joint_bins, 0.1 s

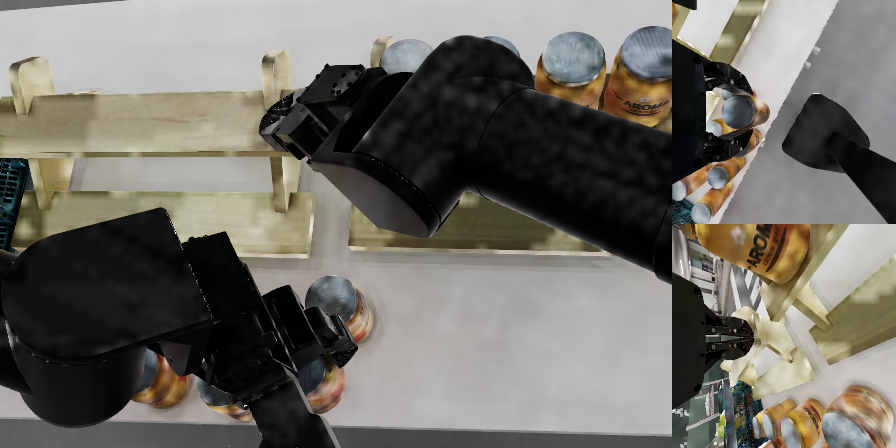R joints -67 -29 90 -80 113 -26 1, 551 20 153, 43 57 -70, -80 60 0, 0. L joints -84 17 -118 -118 -6 44 -62, 282 -18 141, -1 1 -100, -48 88 1, 64. Camera 158 -192 853, 35 19 -92, 4 -98 -19

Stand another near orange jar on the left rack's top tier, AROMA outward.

128 128 128 128 128 128 128 0 121 131 127 130 126 105 127 136
